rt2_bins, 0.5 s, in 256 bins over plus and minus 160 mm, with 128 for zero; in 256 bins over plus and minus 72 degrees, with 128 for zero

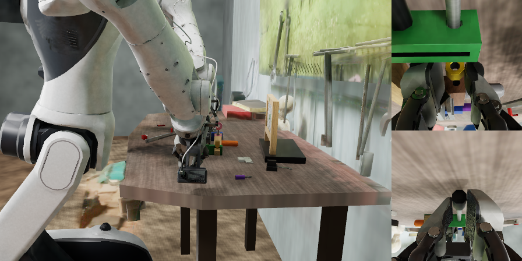R 295 -219 20, 8 49 -87, -98 17 1, 14. L 337 8 17, 4 24 -97, -98 18 0, 18. Camera 214 -1083 336, 10 97 -24, 99 -11 0

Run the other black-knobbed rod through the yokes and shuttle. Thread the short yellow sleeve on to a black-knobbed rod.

0 132 149 128 128 128 128 255 128 128 128 128 128 128 255
